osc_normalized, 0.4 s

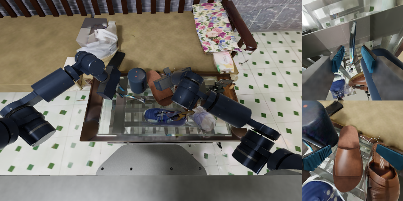R 609 -69 127, 57 23 -78, 45 -89 6, 92. L 576 170 35, 5 -32 -95, 96 -23 12, 35. Base. Head 0 63. Camera 153 -1 751, 46 0 -89, 0 -100 0

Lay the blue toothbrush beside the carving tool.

[-0.174, -0.294, 0.149, 0.000, 0.005, -0.005, -1.00, -0.002, -0.037, -0.068, 0.000, 0.000, 0.000, 1.00, 0.000, 0.000, -0.002, 0.000, 0.000]
